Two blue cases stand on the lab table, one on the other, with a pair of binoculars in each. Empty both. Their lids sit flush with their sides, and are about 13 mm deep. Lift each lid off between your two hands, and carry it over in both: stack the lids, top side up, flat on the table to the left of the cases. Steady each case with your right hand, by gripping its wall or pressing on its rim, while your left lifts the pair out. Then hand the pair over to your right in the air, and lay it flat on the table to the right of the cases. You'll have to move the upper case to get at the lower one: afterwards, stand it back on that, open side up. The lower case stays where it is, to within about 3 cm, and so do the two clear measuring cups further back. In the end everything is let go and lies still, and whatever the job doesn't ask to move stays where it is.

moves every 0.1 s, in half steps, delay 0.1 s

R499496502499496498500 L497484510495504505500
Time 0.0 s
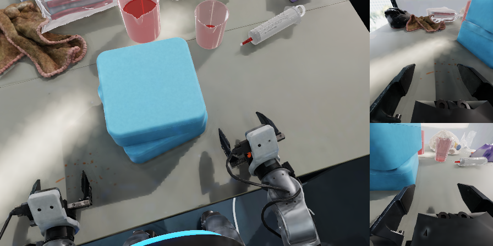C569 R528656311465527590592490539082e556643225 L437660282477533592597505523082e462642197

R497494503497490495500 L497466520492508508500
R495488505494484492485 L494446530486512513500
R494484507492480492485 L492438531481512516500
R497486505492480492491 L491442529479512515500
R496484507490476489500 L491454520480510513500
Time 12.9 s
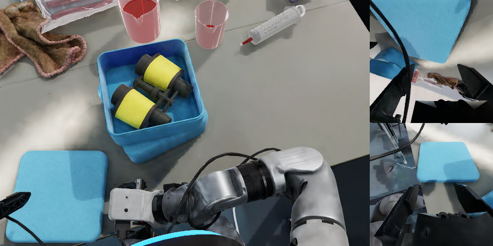C569 R465656263418557500499498600067e546624276 L419650271525582551404528503082e424587213

R504482486 L495498486494498500500
R499494489 L495506486
R498496491 L493508488
R498496491 L493508488
R498496491 L490508489
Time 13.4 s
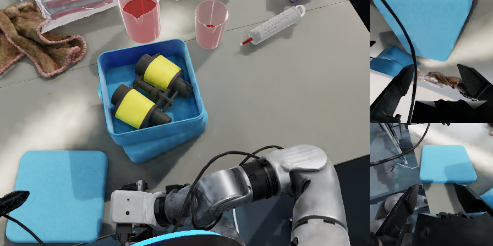C569 R466654262418557500499498600067e547623276 L420648271526583550404529503082e424586212

R498498493 L492508490
R499500496 L494506492
L497504495
L497502497
hold
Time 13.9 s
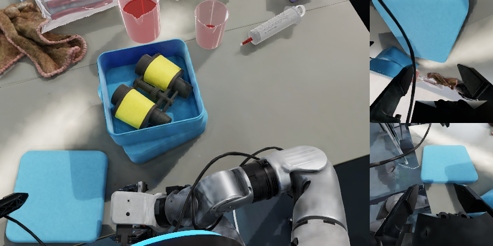C569 R466654261417556499499499600067e547623276 L419649270526583549404529502082e424586212

hold
hold
hold
R506484502 L513492507498494499500
R512468503499498502500 L523486514495490497500
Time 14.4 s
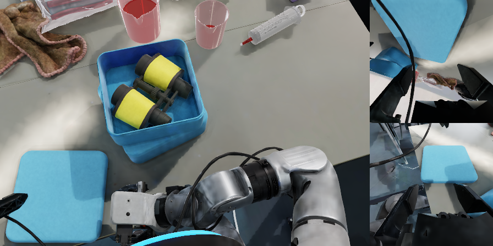C569 R466653261417556500499498600067e548622276 L419649270525584548404528501082e424586213

R522446504498494499460 L546470529491482494490
R528432505498492499460 L558462538488478491490
R526436503496492499472 L563464535488480489494
R528436503496492499491 L566464534487480486500
R531434508496492499500 L567460538487476488500
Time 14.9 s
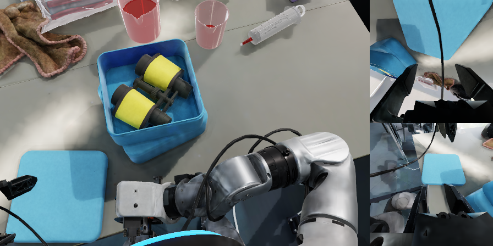C569 R471640263417555497494498600027e553613279 L426643276518588544406528482073e423587216

R530438512496494499500 L567460538489478487500
R531454525496492501500 L569456537488478484500
R533466540496492501500 L569456538487476486500
R532474552 L567460538488476484500
R531482564499496502500 L566468534487476486500
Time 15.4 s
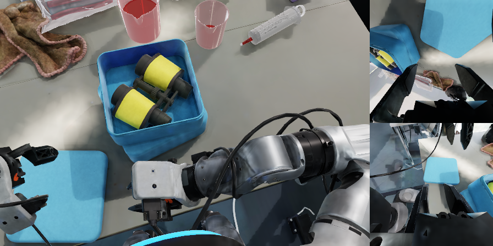C569 R479630269417555490488500599027e561604278 L439635284515591540413531462073e423590225

R533490571499494502500 L568470534485476488500
R535496579 L569472537487478488500
R537496582501496502500 L569480537485476488500
R539494582501496502500 L569488538485474488500
R537494582 L569490538487476488500
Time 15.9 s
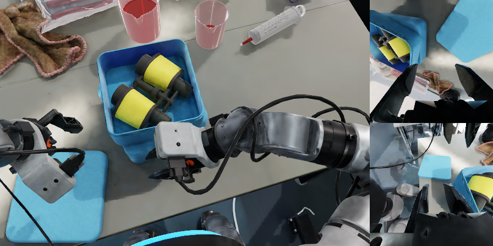C569 R486630282417554484482502598027e566602274 L452631292514594532423531444073e425591237

R543498579502498501500 L568492540486474490500
R547500580502496501500 L569494545486472490500
R547500574 L564496541488474491500e540484562
R538500560502500501500e496512501 L555498535490476491500e539480549
R529498541e498512501 L546502529489480493500
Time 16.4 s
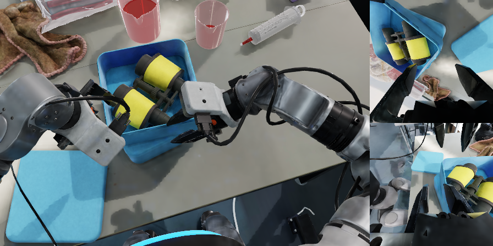C569 R494630295418554481478501598027e566602274 L463631300513595527436529429073e431592249

R522496533501500502500 L547506525489484493500
R519492530 L540498523493488494500
R514492524 L535494517497490495500
R511492520 L526490513499496496500e519480513
R507492514 L524490510499498498500e518476511
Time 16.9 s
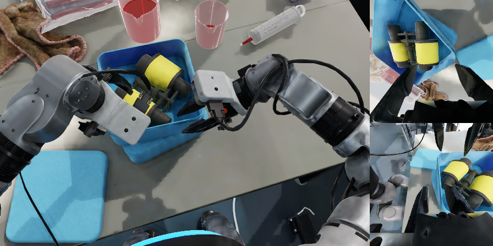C569 R498631299418554479477502597027e566604274 L470633305513597522446526420073e438591256

R503492511 L525494508499498498500
R503492511 L527500507497498497500
R503492511 L527496509499496496500
R503492511 L528492511499498496500
R502492509 L523490508
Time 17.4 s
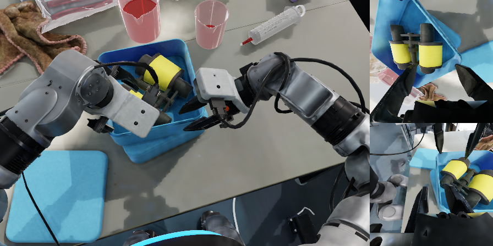C569 R498631300418554480477502597027e566604274 L473634307513597520450524417073e440589258

R501494504 L519488505
R501494502 L514488502e508482502
R501496502 L514488502e508482502
L515490500
L513490499
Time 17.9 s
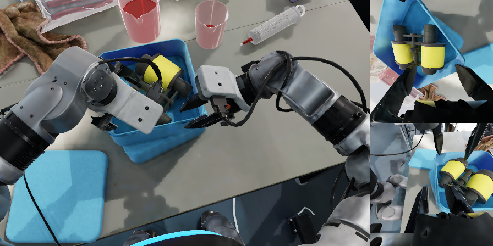C569 R499631301418554481478501597027e566604274 L474634307514597519451524416073e442588259

L512488501
L510490501
L506494500
L504498499
hold
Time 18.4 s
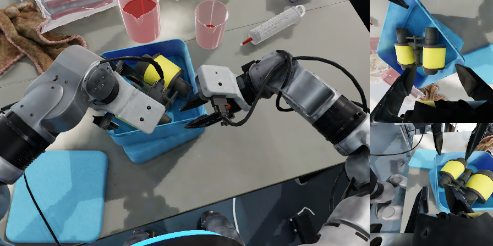C569 R499631301418554481478501598027e566604274 L475633307515597520450525417073e442587259

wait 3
R498510499 L498504501
R494522498 L497508503
R494542498 L494516507502500499500
R497556497 L492522508
R498546499 L490520506
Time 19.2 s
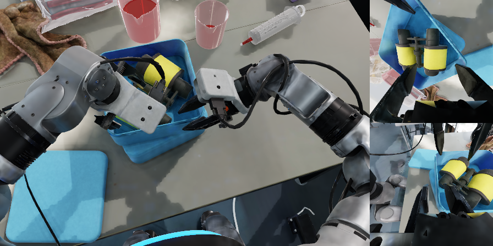C569 R498635301417552480478501597027e565606274 L476634308517596520449526418073e442588259

R500538500 L490520508
R501536498 L492524508
R501530496 L492520506
R503524497499498496473 L494520507
R505524497497500495473 L497520505
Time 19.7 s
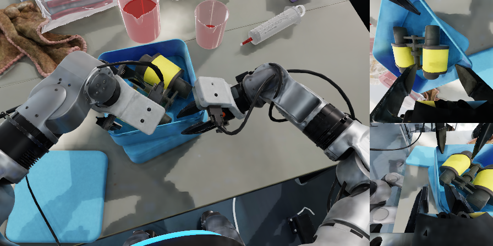C569 R497638302416551481478498597020e565609274 L475637309517596521450527418073e442590260

R506524493495498495486 L497522505
R505524495496502493493 L495522503
R505524495496502493493 L496526501
R505524495496502493493 L496524501
R505524497496502493493 L496522499
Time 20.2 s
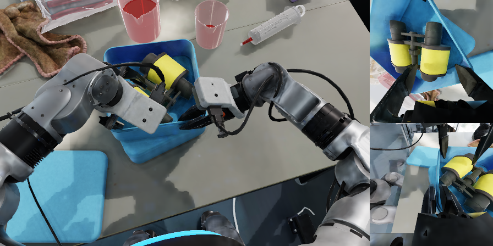C569 R497638301416551480475498597007e564609274 L476640311517596523450529418072e443592260

R507524498496502493493 L496520499
R507524498496504493493 L495518497
R505524495496502493493 L493514494
R505524495496502493493 L493512494
R507524498496504493493 L493512494
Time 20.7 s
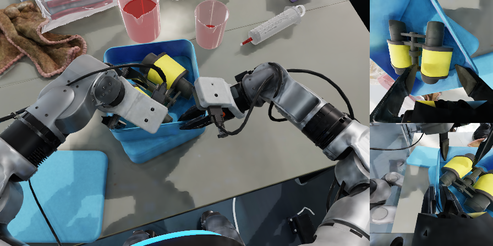C569 R497638301416551480475498597007e564609274 L476641312517596523450529418072e443592261

R507524498496504493493 L493512494
R507524498496504493493 L493512494
R505524497496502493493 L493510494
R505524497496502493493 L495510495
R507524498496502493493 L495508495495502505500
R505524495496502493493 L495508497492504508500
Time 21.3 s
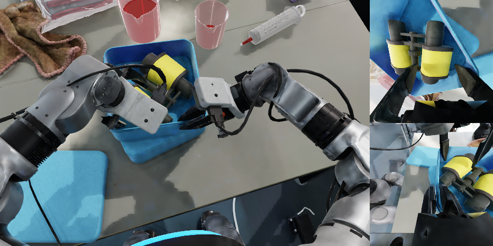C569 R497638301416551480475498597007e564609274 L476642312517596523450529418072e444592261

R505524495496502493493 L496506499486506513500
R505524495496502493493 L497504503483508516500
R507524498496504493493 L496506507488506513500
R507524498496504493493 L497506510494504509500
R507524498496504493493 L495506511
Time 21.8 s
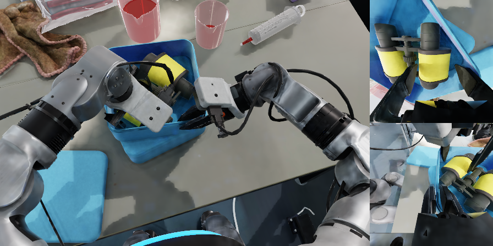C569 R497638301416551480475498597007e564609274 L476644311510599512444516419072e449593264

R507524498496504493493 L496510509
R505524497496502493493 L496510507
R505524497495502495493 L498510506
R507524498496504493493 L499512504
R505524495496502493493 L497510503501500502460
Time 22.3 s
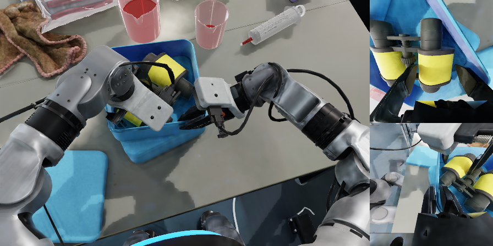C569 R497638301416551480475498597007e564609274 L476646312509599512443515419072e451594265

R505524495496502493493 L497506503501498502460
R507524498496504493493 L495504503501498502460e504490501
R507524498496504493493 L495504503501498502460e504490501
R505524497496502493493 L496504499499498502460
R507524498495502495493 L496504499
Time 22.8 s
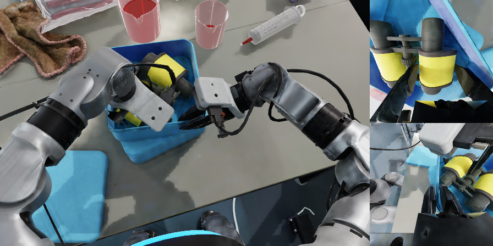C569 R497638301416551480475498597007e564609274 L476647313508599513442516420068e452594265

R507524498496502493493 L496504499
R505524495496502493493 L496504499
R505524495496502493493 L496504499
R505524495496502493493 L496504499
R505524497496504493493 L496504499
R507524498496504493493 L496504499
R507524498496504493493 L496500499
R505524497495502495493 L496494499
R505524495495502495493 L496480501
R505524495496502493493 L495468503
R505524495496502493493 L495444505509498496490
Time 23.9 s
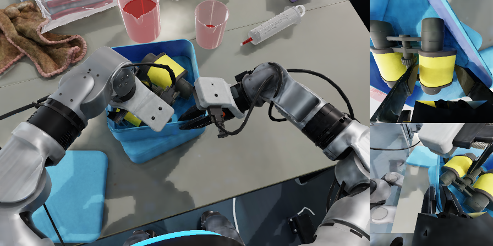C569 R497638301416551480475498597007e564609274 L476646312506599512443513419068e451592265

R507526498496504493493 L497424510517500492490
R507526498496504493493 L495408511527498491490
R507526496494504492493 L491404512532496488490
R507524496494504492493 L477410510534496488490
R509524496494504492493 L471420509535498486490
